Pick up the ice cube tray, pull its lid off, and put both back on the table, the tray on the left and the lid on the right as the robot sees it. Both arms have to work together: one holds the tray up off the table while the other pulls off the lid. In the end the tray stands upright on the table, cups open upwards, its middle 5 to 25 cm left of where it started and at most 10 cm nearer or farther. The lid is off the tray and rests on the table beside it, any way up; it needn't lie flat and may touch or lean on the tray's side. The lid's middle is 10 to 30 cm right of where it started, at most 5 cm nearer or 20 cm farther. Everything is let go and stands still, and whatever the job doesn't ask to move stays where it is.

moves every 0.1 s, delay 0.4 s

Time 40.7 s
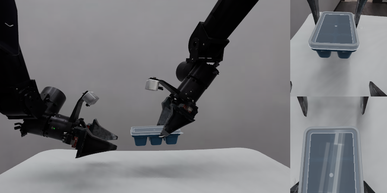C502 R509530366438578493491502600068 L485535363595529510511497401088

hold
L511499501
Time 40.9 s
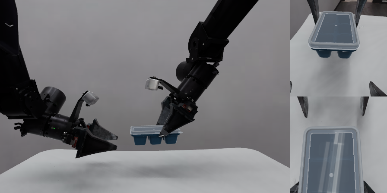C502 R509529366437578492491503600068 L485535363595529510511497401088

L520498501500501500500
L521499502
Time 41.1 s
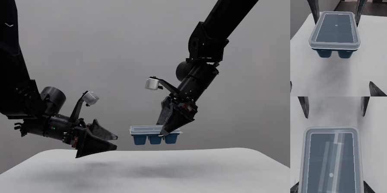C502 R509529366437578492491503600068 L485535363595529510511497401088

L516502503
L513504503
L512503504500499501500
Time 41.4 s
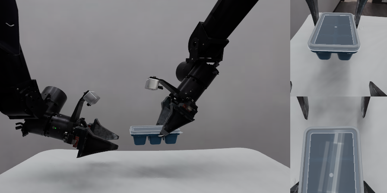C502 R509529366437577492491503600068 L487535363596528509510498401088

L510503504
L509503503
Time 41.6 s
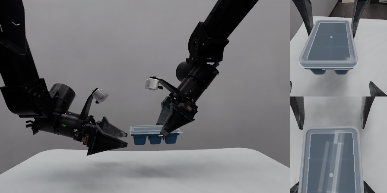C502 R509529366437577492491503600068 L492534362596528507508498400088

L507504503
L507504503
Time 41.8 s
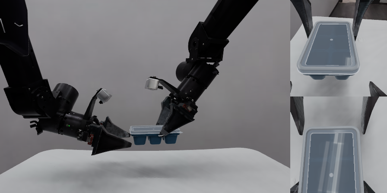C502 R509529366437577492491503600068 L494534363596528508509498400088

L508504503
L506503503
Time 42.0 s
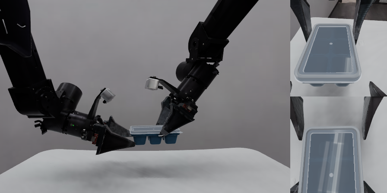C502 R509529366437577492491503600068 L496534363596528507508498400088

L502503503
L500503503
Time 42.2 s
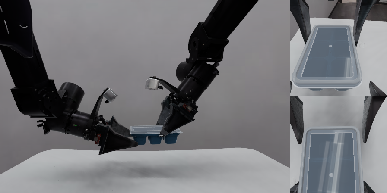C502 R509529366437577492491503600068 L498534363596528507508498400088

L500503503
L500504503
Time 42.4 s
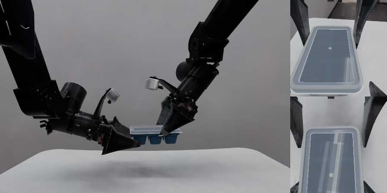C502 R509529366437577492491503600068 L499534363596528507508498400088

L500504503
L500503502
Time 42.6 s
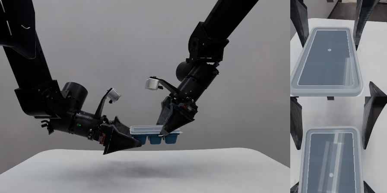C502 R509529366437577492491503600068 L499534363596528507508498400088

hold
hold
hold
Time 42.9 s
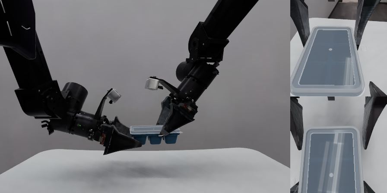C502 R509529366437577492491503600068 L499534363596529508509498400088

hold
L500500500500500500460
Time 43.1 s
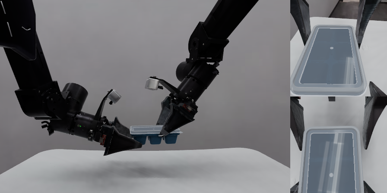C502 R509529366437577492491503600068 L499534364595529508509498400088

L500500500500500500460
L500500500500500500460
L500500500500500500480
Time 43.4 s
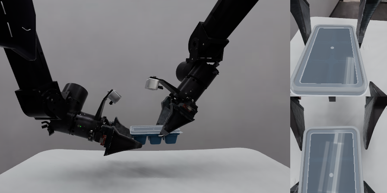C502 R509529366437577492491503600068 L499535364595529508509498400088

L500500500500500501482
L500500500500500500482
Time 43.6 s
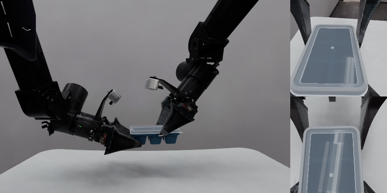C502 R509529366437577492491503600068 L499535364595529508509498400065

L499500500500500500482
R500498499
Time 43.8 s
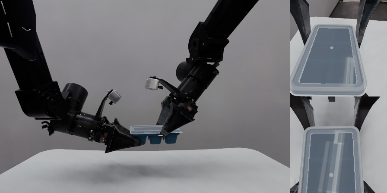C502 R509529366437577492491503600068 L499535364595529508509498400054

R499495499
R499491499
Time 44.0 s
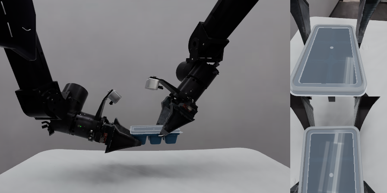C502 R509529366437577492491503600068 L499535364595529508509498400054

R500488499
R499486499
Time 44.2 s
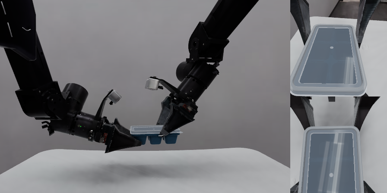C502 R509529366437577492491503600068 L499535364595529508509498400054

R499485500
R498483500
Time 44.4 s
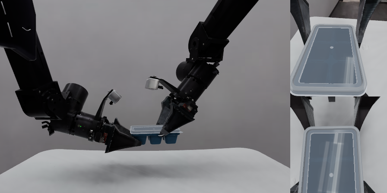C502 R509529366437578492491503600068 L499535364595529508509498400054

R497481501502499502490 L500502499
R497480501502499503490 L499503499
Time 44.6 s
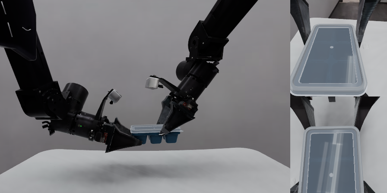C502 R509529365438578491492504600068 L500534364596528508509498400054

R497481501502499502490 L499502500
R500491500 L501497501
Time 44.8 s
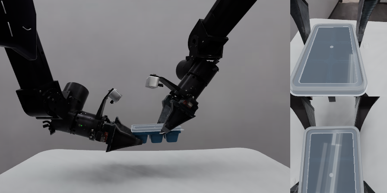C502 R510528365439579491492505600068 L500534364596528508508499400054

R501496499 L502496500
R501498500 L502496500
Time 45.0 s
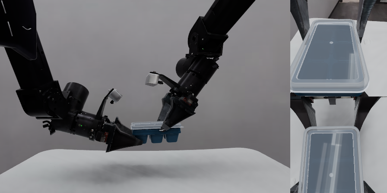C502 R509525365438578491491505600068 L500535363595529508509498400054

R500497501 L501497500
R501497501 L501498500
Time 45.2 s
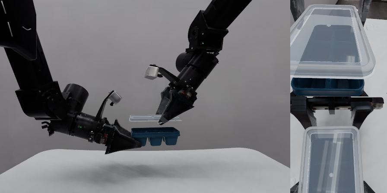C502 R509522366437577491491504600068 L499536363595530508510497401054

R501497501
R501498501
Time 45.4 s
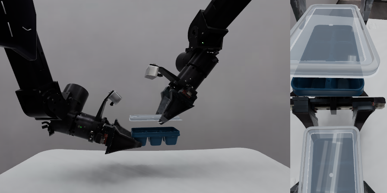C502 R509522365437577491491504599068 L499535363595530508510497401054

hold
hold
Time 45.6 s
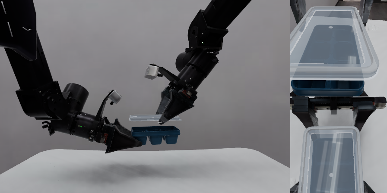C502 R509522365437577491491504599068 L499535363595529508509498400054

hold
hold
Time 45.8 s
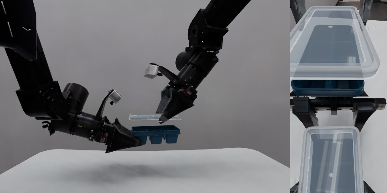C502 R509522365437577491491504599068 L500535363595529508509498400054

hold
R515502501 L491501500
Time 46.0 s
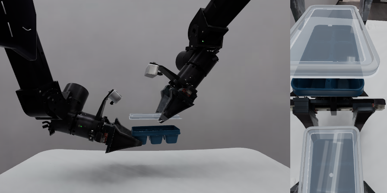C502 R509521365437577491491503600068 L500535363595529508509498400054

R530504501 L482503501500500501490
R532504501 L480504501
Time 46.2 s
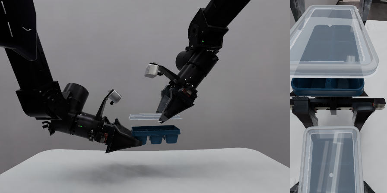C502 R509521366437577492491503600068 L500535363595529508509498400054

R533507501 L479504500500500502490
R532510499 L478504499
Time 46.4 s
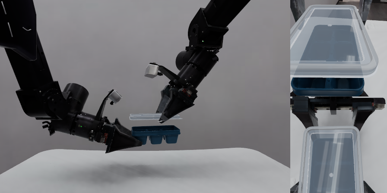C502 R509522365437577491490503599068 L499535363596529508509498400054

R533512497 L477504499500501502490
R531516498 L476506499
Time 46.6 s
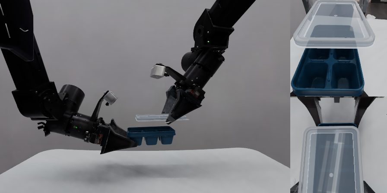C502 R515522366438578492491503600068 L496536364595529508509498400054

R530520499 L476508500
R529524499 L477509500500501501490
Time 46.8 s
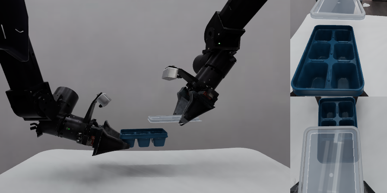C502 R522524366438578493491503600068 L491537365595530509510498401054

R525530498 L479513498
R521532498 L481516497
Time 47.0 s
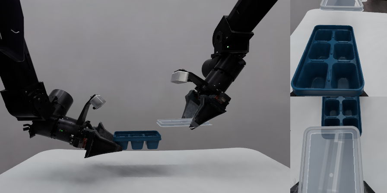C502 R528526366438578492491502600068 L487538365595531508510497400054

R517531498 L483516497499501501490
R511522499 L488510497
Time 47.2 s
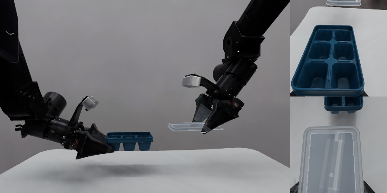C502 R535529367438578493491502600068 L482539365594532509510498400054

R506519499 L493509497
R502519498 L496510497
